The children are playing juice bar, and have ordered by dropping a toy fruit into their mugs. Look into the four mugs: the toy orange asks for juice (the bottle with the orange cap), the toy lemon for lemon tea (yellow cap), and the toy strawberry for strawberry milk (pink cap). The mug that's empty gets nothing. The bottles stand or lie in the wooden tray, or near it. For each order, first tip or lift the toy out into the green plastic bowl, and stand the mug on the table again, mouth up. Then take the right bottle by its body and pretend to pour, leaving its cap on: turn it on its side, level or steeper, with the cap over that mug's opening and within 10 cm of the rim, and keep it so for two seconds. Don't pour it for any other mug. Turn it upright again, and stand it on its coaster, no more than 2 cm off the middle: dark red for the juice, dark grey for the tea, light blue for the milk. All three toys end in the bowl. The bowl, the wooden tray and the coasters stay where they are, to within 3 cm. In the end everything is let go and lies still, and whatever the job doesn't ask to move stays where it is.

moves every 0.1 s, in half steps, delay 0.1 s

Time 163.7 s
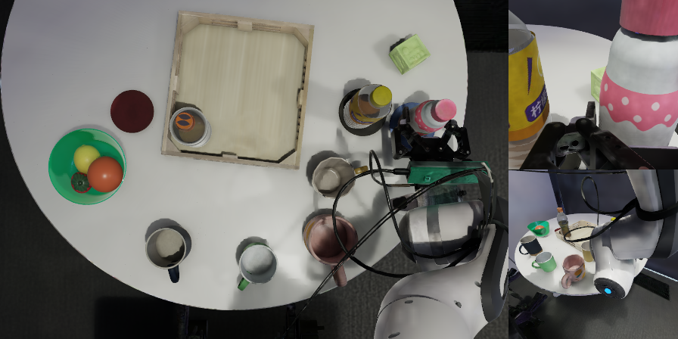C587 R588748299499531595600500501080e533639184

R496512491
R495510492
R496508495
R496504495
R498500496
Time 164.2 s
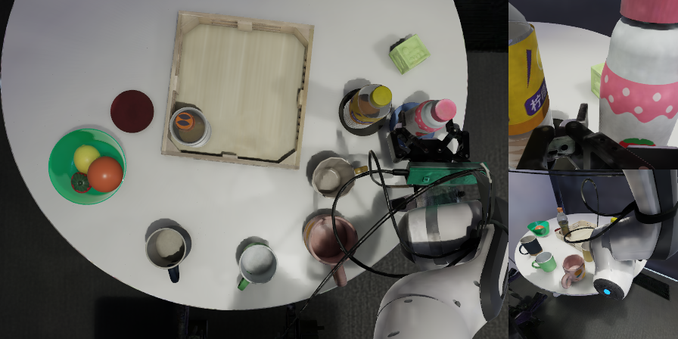C587 R588750298499532595600500501088e533639184

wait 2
R498496499
R497490477
R498482454
R496470434
R494454421
R472428419502494501500
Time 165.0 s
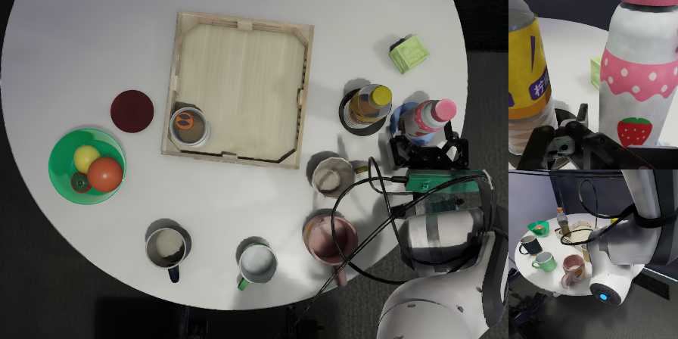C587 R588751295500533594600500500088e533638183

R449410422502490501500
R422408440501486503500
R402412456501482503500
R412432472501484503500
R405446479501482503500
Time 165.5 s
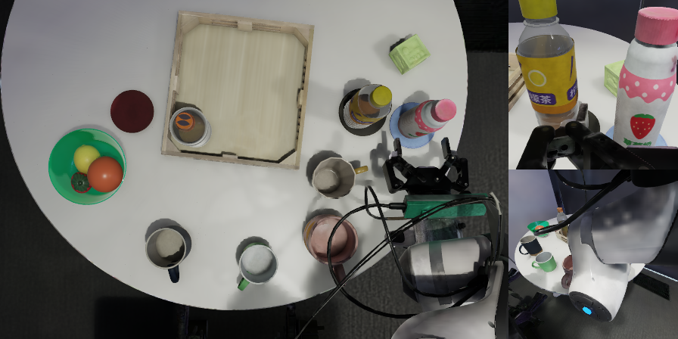C587 R581740284496534594600500504088e531623177

R400458483501482503500
R411466485501482503500
R407472487501482503500
R402474487501480503500
R395476487502478504500
